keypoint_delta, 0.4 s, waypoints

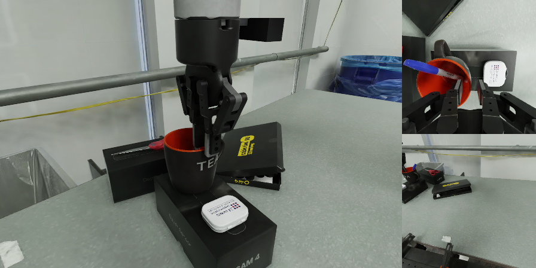R 6 145 309, -1 100 3, 52 3 -85, 24. Camera 322, 0 41 91, 100 1 0

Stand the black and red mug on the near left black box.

R501462498489500512504502488
